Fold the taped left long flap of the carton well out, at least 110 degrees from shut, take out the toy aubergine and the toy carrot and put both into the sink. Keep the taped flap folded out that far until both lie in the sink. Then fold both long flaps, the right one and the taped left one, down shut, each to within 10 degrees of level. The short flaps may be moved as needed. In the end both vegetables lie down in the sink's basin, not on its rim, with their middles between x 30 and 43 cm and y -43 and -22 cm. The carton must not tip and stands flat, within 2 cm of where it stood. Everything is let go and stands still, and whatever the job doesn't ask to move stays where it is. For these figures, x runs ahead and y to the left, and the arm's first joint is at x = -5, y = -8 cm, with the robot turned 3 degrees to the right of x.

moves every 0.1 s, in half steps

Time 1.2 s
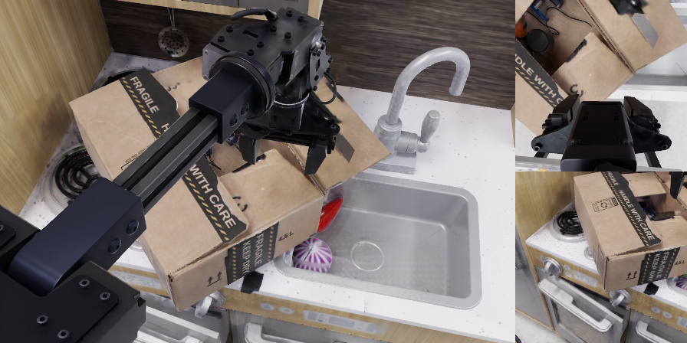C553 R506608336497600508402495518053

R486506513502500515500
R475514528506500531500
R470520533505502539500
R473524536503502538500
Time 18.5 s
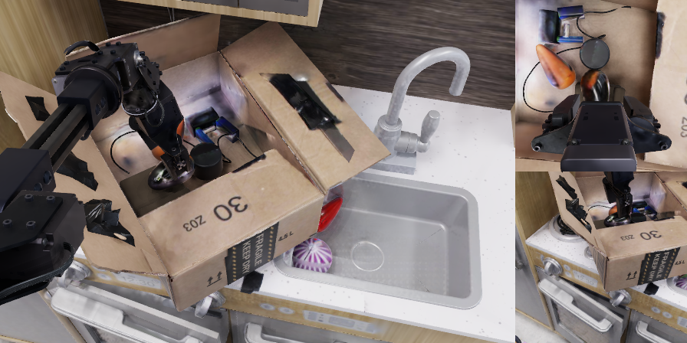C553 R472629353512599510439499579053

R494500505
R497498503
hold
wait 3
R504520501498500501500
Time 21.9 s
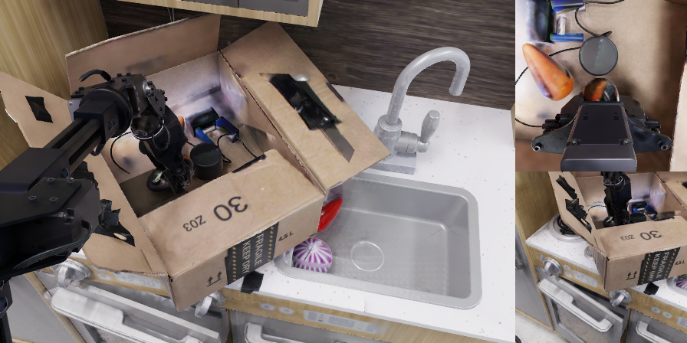C553 R472640355512599510439499579040

R524384490505502497490
R536376490514502496490
R553408482511502497490
R563438483509502498490
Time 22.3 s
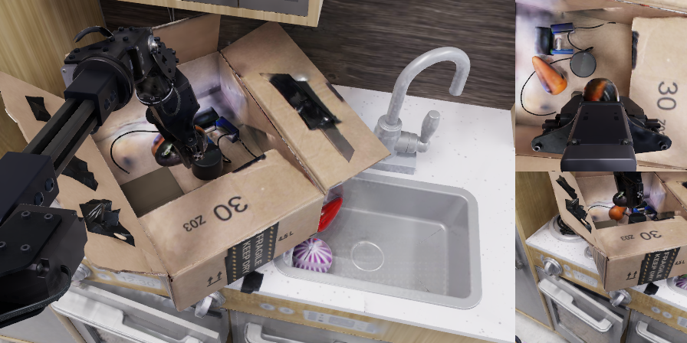C553 R479621351515598512439500580040

R572468481507504498490
R575482480506506500490
R575488480506506500490
R578488481507506498490
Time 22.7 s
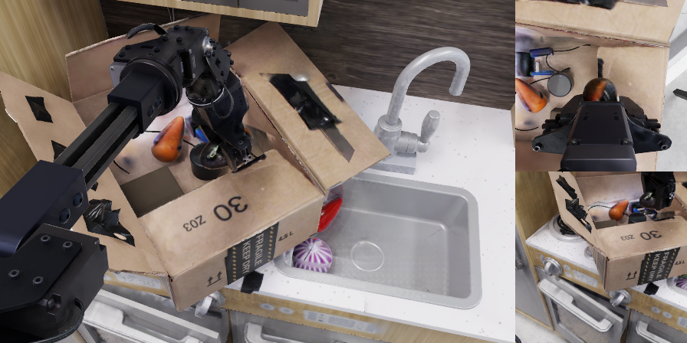C553 R493618347516598513441499581040

R576490482509504498490
R575492484508504500490
R577490485509504498490
R578492483507506498490
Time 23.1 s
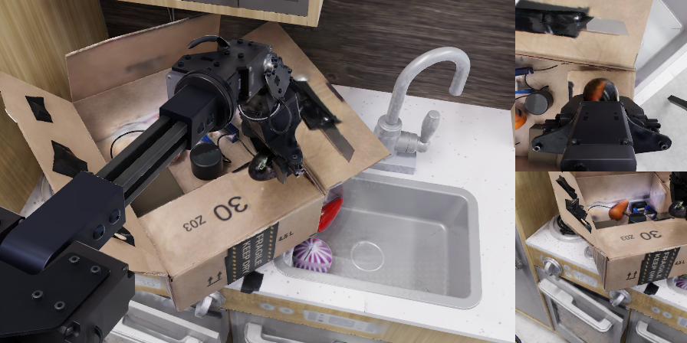C553 R505618343516598514441498581040

R576496480506506500490
R580494483507504498490
R577496485507504498490
R580496483509506498490
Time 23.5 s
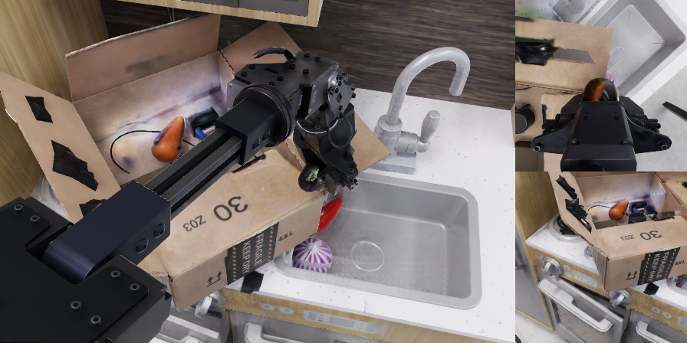C553 R520617339517597517443496582040

R580496483507504498490
R578496483507504498490
R578498483507504498490
R576502482505504497490
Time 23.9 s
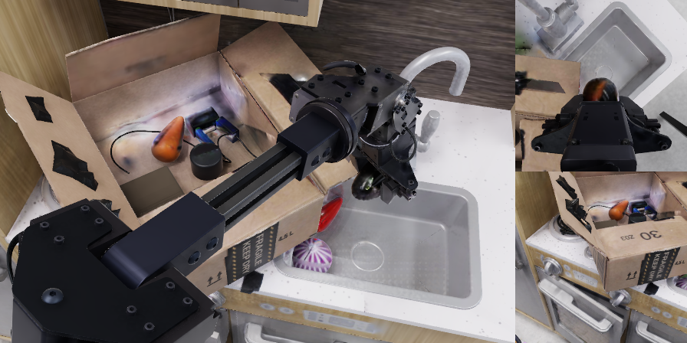C553 R534617336519596520444494583040

R573516486504504499490
R569530491504504499490
R555548497
R543560504
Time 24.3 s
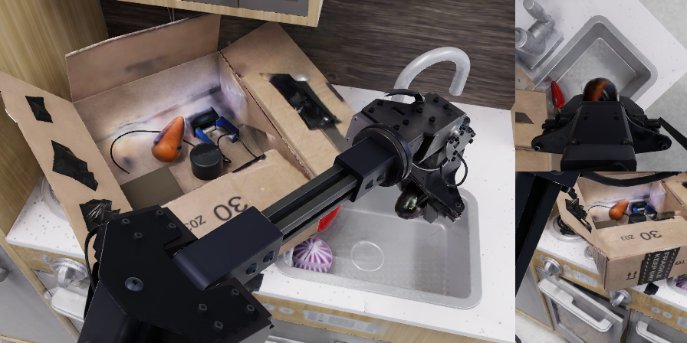C553 R546624334519596520446493584040

R532568513
R522572517
R518570518
R517568520
